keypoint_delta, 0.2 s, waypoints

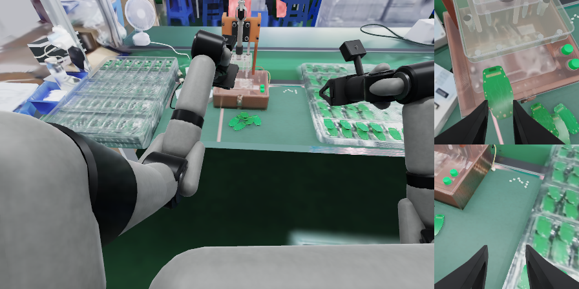R 302 339 519, -20 59 78, 97 -1 26, 36. L 23 366 626, 29 72 63, 91 0 -41, 24. Base. Camera 483, -2 72 69, 100 3 0

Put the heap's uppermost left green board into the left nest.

R500500500496500499504500501 L501500500489500504507500496 B500500500
